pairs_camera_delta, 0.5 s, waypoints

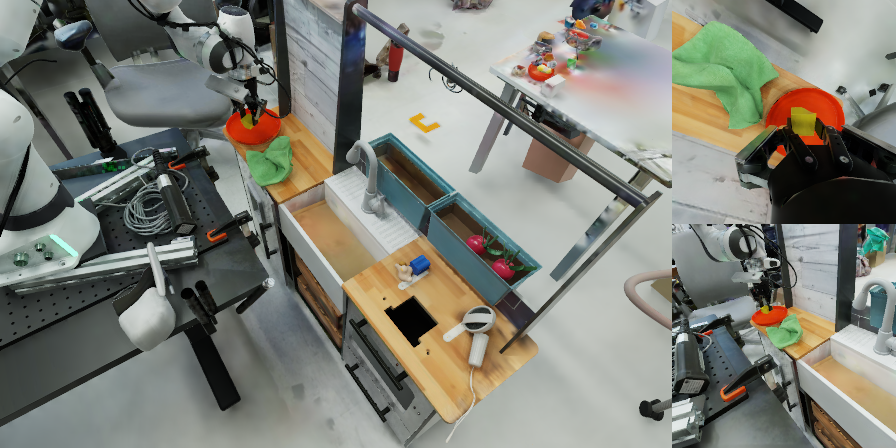R -279 -337 1317, -6 61 79, -87 -42 26, 41. Camera 927, 1 -60 -80

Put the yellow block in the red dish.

position x=+3 y=+31 z=+37 rotation rx=-0.3 ry=-0.1 rz=-0.1 grip=-40
